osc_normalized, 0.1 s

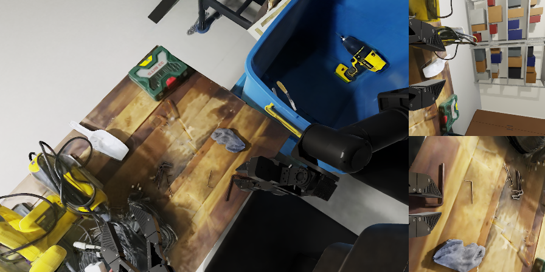R 256 -123 22, 50 18 -85, 34 -94 0, 26. L 412 133 245, 91 -34 -26, -35 -94 1, 52. Camera 282 27 764, 18 -25 -95, -82 -58 0

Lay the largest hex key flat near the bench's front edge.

[-0.005, -0.019, 0.099, -0.001, 0.008, -0.001, 0.51, 0.000, 0.000, 0.000, 0.000, 0.000, 0.000, 0.04]
